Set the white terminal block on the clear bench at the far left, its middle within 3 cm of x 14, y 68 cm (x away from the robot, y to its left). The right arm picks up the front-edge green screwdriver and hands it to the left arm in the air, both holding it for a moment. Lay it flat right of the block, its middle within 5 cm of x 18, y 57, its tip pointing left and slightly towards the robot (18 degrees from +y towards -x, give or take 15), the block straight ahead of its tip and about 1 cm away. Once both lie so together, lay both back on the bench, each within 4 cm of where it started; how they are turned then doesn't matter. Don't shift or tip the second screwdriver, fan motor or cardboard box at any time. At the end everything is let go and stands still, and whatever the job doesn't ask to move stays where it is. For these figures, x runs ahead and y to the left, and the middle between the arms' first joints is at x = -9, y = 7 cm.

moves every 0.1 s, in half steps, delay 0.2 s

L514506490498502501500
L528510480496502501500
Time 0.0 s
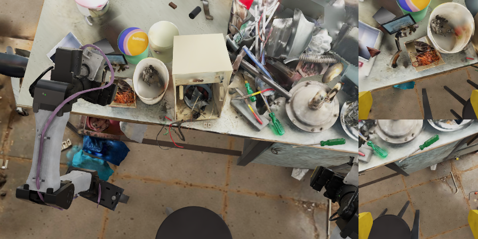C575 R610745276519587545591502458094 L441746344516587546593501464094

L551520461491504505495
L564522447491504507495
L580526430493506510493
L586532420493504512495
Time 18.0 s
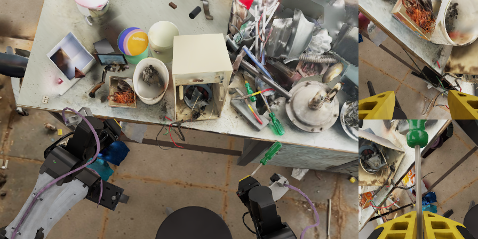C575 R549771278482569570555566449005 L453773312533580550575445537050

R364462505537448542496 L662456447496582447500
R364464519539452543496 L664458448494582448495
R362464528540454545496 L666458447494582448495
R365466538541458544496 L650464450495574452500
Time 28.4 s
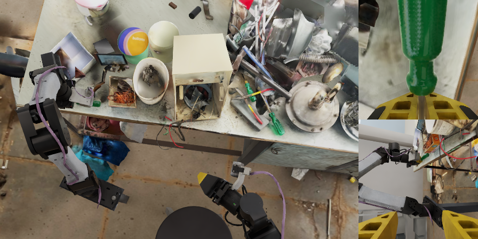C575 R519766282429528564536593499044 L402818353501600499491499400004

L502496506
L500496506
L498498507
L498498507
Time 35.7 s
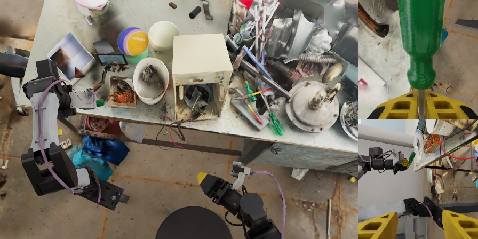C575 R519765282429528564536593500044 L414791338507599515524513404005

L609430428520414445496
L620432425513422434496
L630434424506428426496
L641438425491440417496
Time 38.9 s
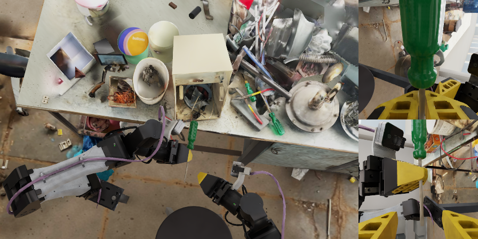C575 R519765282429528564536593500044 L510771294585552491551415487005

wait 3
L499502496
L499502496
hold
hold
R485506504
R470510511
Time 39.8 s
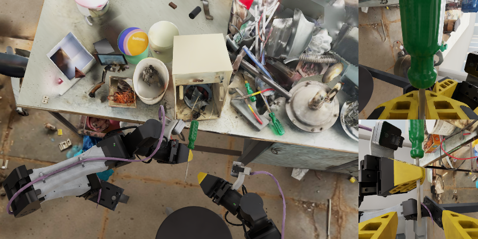C575 R519765282429528564536593500044 L511770294585551490550414487005

R457516516502500499500
R448520521
R452512522
R456508523503506503500
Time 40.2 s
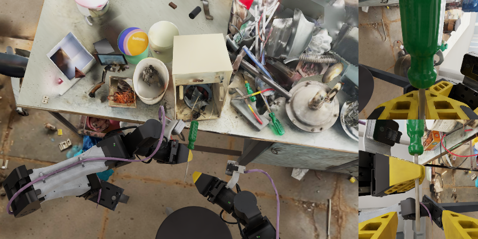C575 R513769283428530562538593500044 L511770294585551490550415487005

R464500518504506505500
R466496518505506505500
R477494513504506505500
R486492510503504503500
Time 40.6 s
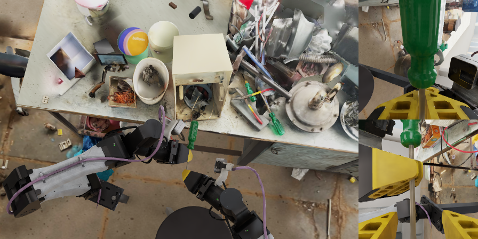C575 R507771285428530563538592500044 L511770294585552490550415487005

R494492508
R495496505
R495500505501502502460
R497502503499502502460
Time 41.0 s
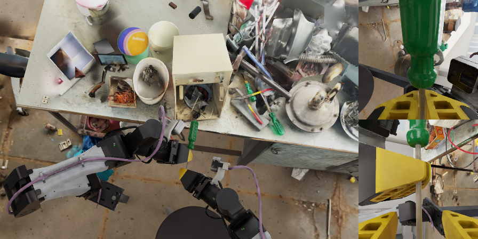C575 R505770286428528564537593502044 L511770294585552490550415487005

R496504501498502501477
hold
hold
hold
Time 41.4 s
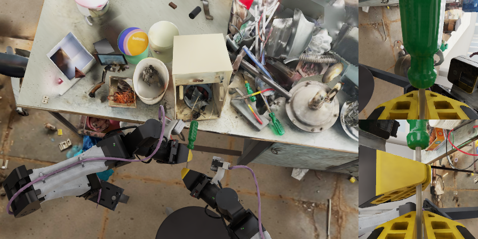C575 R505771286429528564537593501005 L510770294585552490550415487005

hold
hold
L502498501499498498540
L502498501499498498540
L501500502499498498527
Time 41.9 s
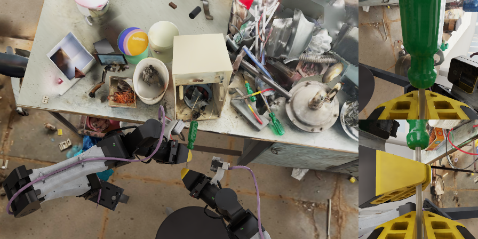C575 R505771286429528564537593500005 L510770294585552490550415487016

R502492501 L498504501
R519500501 L480496502
R537508498 L462488504
R569512502498510494496 L429478507
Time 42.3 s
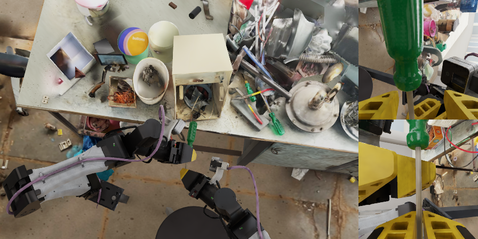C575 R505772286429529564537593499005 L511769294586550491549414486043

R597520504492522486496 L403474510497502505500
R625524511480536474496 L380488517499484519500
R646538515467548464496 L367506516498466532500
R662542521457558458496 L358534519495450543500
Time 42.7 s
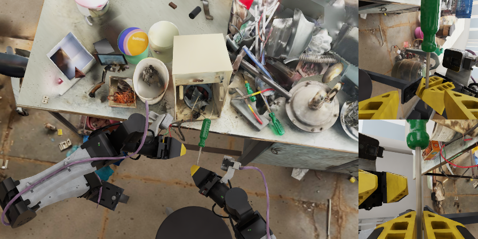C575 R517769289436529572537593496005 L499761299588548498547413487043

R670540521454562455496 L350558534492434552500
R675544516448564454496 L348572544489426557500
R677550511444564455496 L346576545489422557500
R676554507438562457496 L347572547489420557500
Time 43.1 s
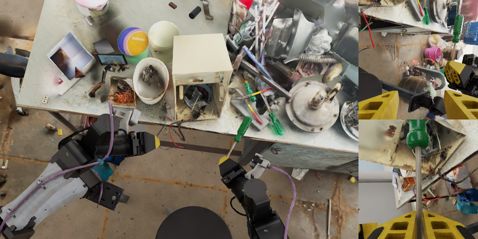C575 R542768296468548582544584468005 L479761304577559524560420501043

R677554502437560460496 L346570545488418555500
R676550499435556462496 L347566547488418555500
R673544495436554464496 L347564547488418555500
R667556495432550465496 L349564548488420555500
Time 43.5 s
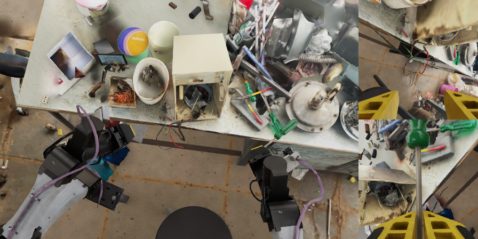C575 R569771303505569572540565435005 L459768312547574548570435530043

R660570493428546466496 L352566550486420556500
R643596493427538469496 L351574554483420559505
R633614492425532471496 L351580554481422559505
R613622487428524472496 L349582563484424561500
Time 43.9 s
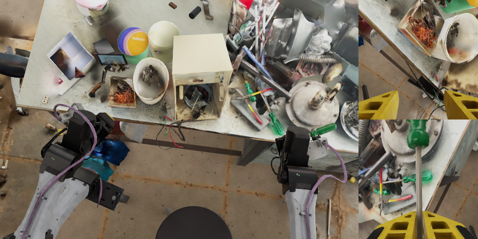C575 R594778310532583546526539412005 L439774322507581558565452559045

R601620489431520476496 L348576567486426562500
R569606481447512482496 L348574574489428565500
R547594474463506485496 L349570575490430567500
R526578466475502491496 L351566575490436569500
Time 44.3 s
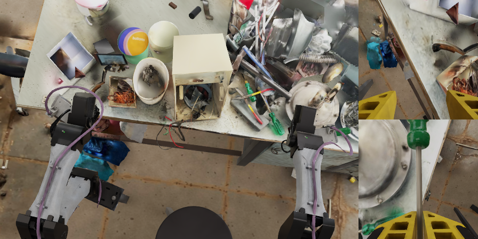C575 R609797315544588518518510402005 L419787334465583544548475584048

R517570470483502492496 L351558571490438569500
R512570470482502495496 L366540562493448564500
R512568468482502495496 L382524560496456559500
R510562468482502497496 L407508540497468551500
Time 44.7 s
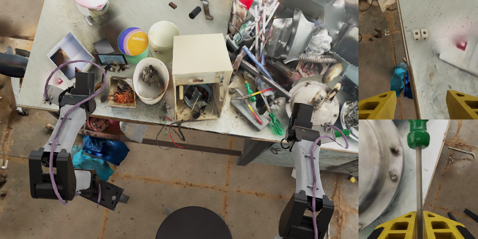C575 R611806315546587515518507402005 L399801347432571520525496597048

R509558466482502497496 L427504522495474541500
R507556467481502497496 L452500499492482529500
R506556463481502497496 L469498486489488522500
R505546459479502498496 L479498477488492516500
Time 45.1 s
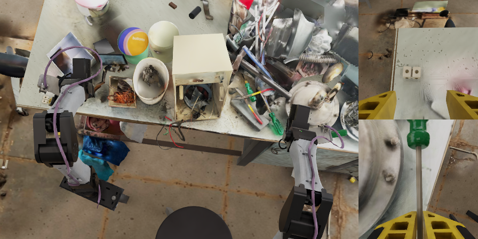C575 R611811317547587516518508402005 L389804356419558512513496599048

R507536457481502497496 L484502473487494512500
R507528457481502497496 L484504473486494510500
R506528455481502497496 L486506473486494508500
R506528453479502498496 L489508474486496508500
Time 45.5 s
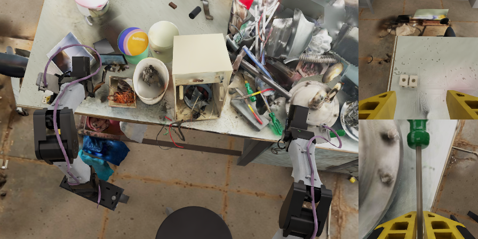C575 R611814317547587516518509402005 L388803356417555512511495599048

R506526453479502498496 L494508479487498506500
R503522460479502498496 L498508484490498503500
R503516468483502499496 L499506488492500500500
R504510476487502499496 L500506492
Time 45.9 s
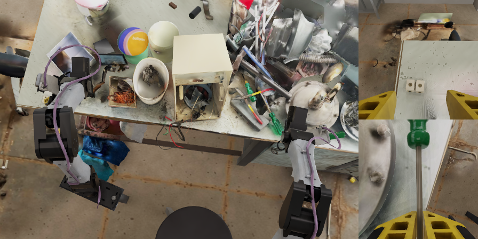C575 R612816315548587513518504402005 L386803354415552508509500600048

R503504487 L501504496
R500500494 L501504498
hold
hold
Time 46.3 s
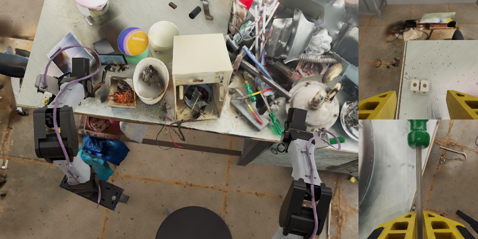C575 R612817311548587507517499401005 L386803353415552507509502600048

hold
hold
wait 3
R499500502502500501521 L496508501
R501498502502500501521 L492516502502504499500
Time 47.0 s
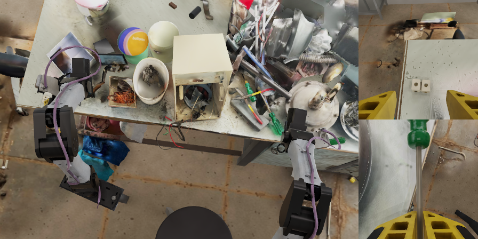C575 R612817311548587507517498402005 L386803353415552507509503600048

R501498502502500501516 L488520503502506499500
L488520508504506499500
R499490502 L489516513506508498500
R501482502 L490518517506508498500
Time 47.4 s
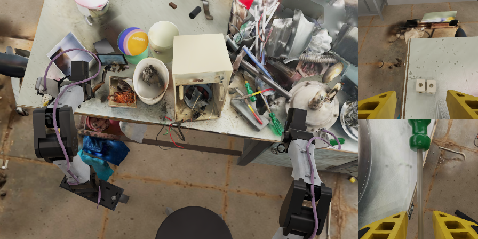C575 R612817311548587507517498402024 L384806351415552507511505599048

R500474500 L492520515505508496500
R500468500 L490520517505508496500
R500450500 L490520517505510496500
R501434504 L490522517505510496500
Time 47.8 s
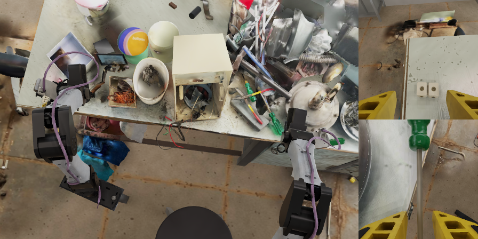C575 R612817311548588506517497402024 L382809351415552509513505599048

R502412508506500500500 L490522517508508498500
R504396507508500500500 L489522520508508498500
R513386486506500500505 L489524520508506498500
R523382463504500501505 L487524520508504498500
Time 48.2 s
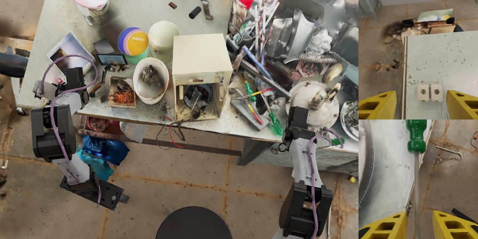C575 R612811311548588506517497402024 L381812350415552511516505599048

R539384433502498501511 L488522522508504498500
R547388414502498501509 L489522520508504498500
R543404415501496502511 L493514519508504498500
R531426419497494505506 L499506517508502498500
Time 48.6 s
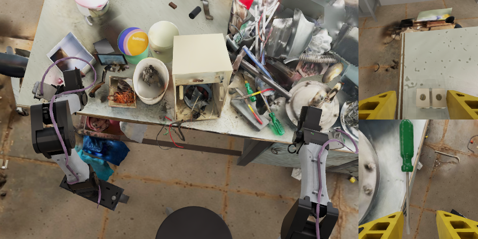C575 R619795304550587507515500401037 L378816351415552512517505598048

R516450439495492505506 L500500516508502498500
R507468452496490507500 L500500516507502496500
R496480472498492507500 L500500515507502496500
R491486484500492506500 L500500515508502498500
